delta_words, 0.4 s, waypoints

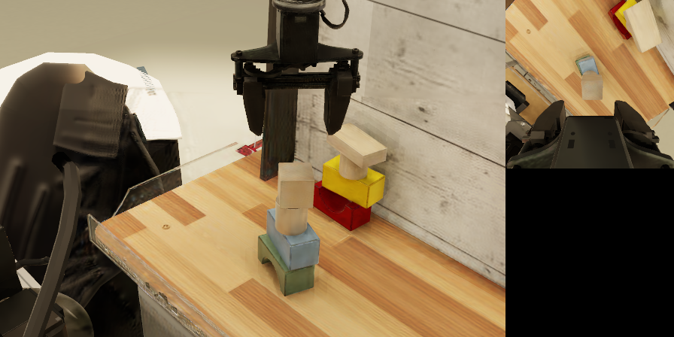R 34 257 485, 0 100 1, 100 0 3, 51. Camera 432, 0 54 84, 100 0 0

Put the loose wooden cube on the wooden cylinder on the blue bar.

R up 5 away 1 tipaway 0 open 1
